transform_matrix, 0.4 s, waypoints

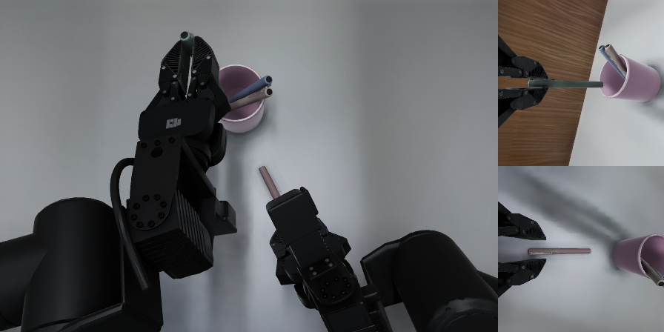R 291 -34 60, 34 18 -92, 45 -89 0, 34. L 504 102 229, 88 4 -47, -14 97 -18, 16. Camera 301 14 702, 14 4 -99, 0 -100 -4
right matrix: 0.822 0.455 0.342 0.291 0.418 -0.891 0.178 -0.034 0.386 -0.004 -0.923 0.060; gripper: 0.034
left matrix: -0.451 -0.141 0.881 0.504 -0.222 0.974 0.043 0.102 -0.865 -0.176 -0.471 0.229; gripper: 0.016

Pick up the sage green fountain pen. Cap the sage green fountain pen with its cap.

right matrix: 0.823 0.454 0.342 0.291 0.417 -0.891 0.179 -0.033 0.386 -0.005 -0.922 0.042; gripper: 0.035
left matrix: -0.450 -0.143 0.882 0.495 -0.222 0.974 0.044 0.095 -0.865 -0.175 -0.470 0.192; gripper: 0.000
